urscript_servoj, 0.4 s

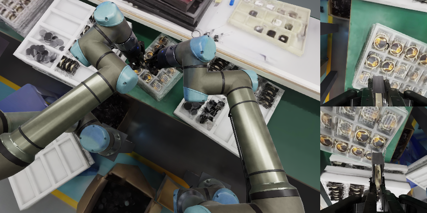R joints 118 -85 101 -128 -55 -62, 387 226 307, -1 65 -76, -99 -11 -8, 9. L joints 70 -112 118 -107 -99 64, 386 260 270, 11 -21 -97, 99 11 9, 21. Camera 67 17 1000, 23 11 -97, 43 -90 0
servoj([2.0586, -1.4761, 1.7590, -2.2409, -0.9635, -1.0861]) # right
rq_move(229) # right
servoj([1.2240, -1.9469, 2.0622, -1.8713, -1.7362, 1.1193]) # left
rq_move(194) # left

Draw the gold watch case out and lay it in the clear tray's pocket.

servoj([2.0458, -1.5239, 1.6888, -2.1189, -0.9571, -1.1003]) # right
rq_move(254) # right
servoj([1.2240, -1.9469, 2.0622, -1.8708, -1.7352, 1.1193]) # left
rq_move(255) # left
